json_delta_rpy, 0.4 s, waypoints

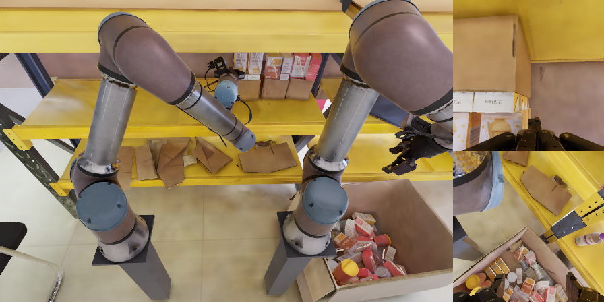R 130 -549 109, 33 13 -94, 78 -60 19, 75. L 633 -71 154, 97 -11 -21, 11 99 0, 1. Camera -334 -3 660, 68 -4 -73, -4 -100 2

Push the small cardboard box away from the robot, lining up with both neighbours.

{"right": {"position": {"x": 0.0, "y": 0.0, "z": -0.1}, "grip": 0.87}, "left": {"position": {"x": 10.1, "y": -12.1, "z": -0.3}, "rotation": {"roll": 0.1, "pitch": -0.2, "yaw": 0.0}, "grip": 0.00}}
